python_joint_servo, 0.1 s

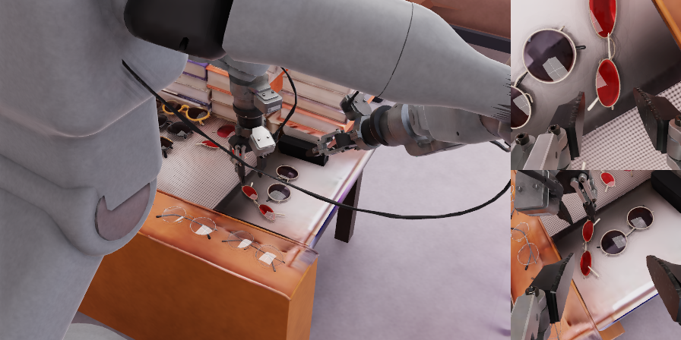R joints -3 26 -66 89 60 -9 -36, 431 -151 183, 15 71 -69, 88 -41 -23, 60. L joints 5 -73 64 -74 12 32 63, 423 9 52, 0 -1 -100, -89 45 0, 39. Camera -392 -536 864, 65 43 -63, 55 -83 1
right.servo_j([-0.050, 0.457, -1.150, 1.553, 1.044, -0.159, -0.634])
right.gripper.move(0.060)
left.servo_j([0.094, -1.273, 1.111, -1.287, 0.209, 0.563, 1.105])
left.gripper.move(0.039)

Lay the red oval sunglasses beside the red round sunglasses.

left.servo_j([0.122, -1.292, 1.114, -1.231, 0.210, 0.537, 1.077])
left.gripper.move(0.041)
